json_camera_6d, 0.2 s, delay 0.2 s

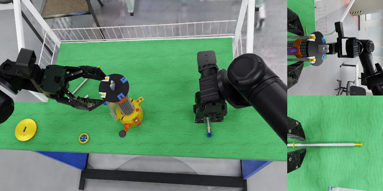R 200 79 860, 17 39 90, 99 -8 -15, 19. L -95 -11 747, 98 17 4, -15 92 -37, 57. Camera 874, -16 -39 -91
{"right": {"position": [0.200, 0.079, 0.860], "rotation": [-0.008, -0.916, 0.402, 0.985, -0.075, -0.152], "gripper": 0.019}, "left": {"position": [-0.095, -0.011, 0.747], "rotation": [0.097, -0.356, -0.929, -0.145, 0.919, -0.367], "gripper": 0.057}}

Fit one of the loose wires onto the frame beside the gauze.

{"right": {"position": [0.200, 0.079, 0.860], "rotation": [-0.008, -0.915, 0.403, 0.986, -0.075, -0.151], "gripper": 0.000}, "left": {"position": [-0.096, -0.011, 0.747], "rotation": [0.097, -0.356, -0.929, -0.145, 0.919, -0.367], "gripper": 0.016}}
